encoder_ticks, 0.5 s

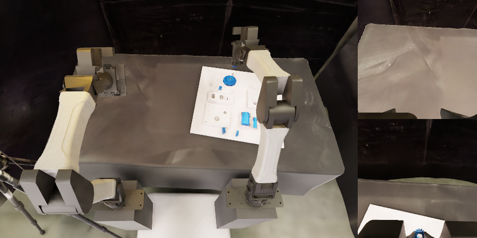R joints 1 122 102 -21 1 1, 565 -244 102, 75 -1 -66, -2 -100 0, 12. L joints -1 73 72 -43 -1 -1, 333 248 212, 72 0 -69, 0 -100 0, 73. Camera -145 14 821, 51 0 -86, -1 -100 -1
2059,3441,3205,1813,2062,2063,12,2041,2877,2868,1558,2040,2041,73

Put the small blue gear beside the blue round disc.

2051,3478,3214,1821,2054,2047,0,2041,2877,2868,1558,2040,2041,73
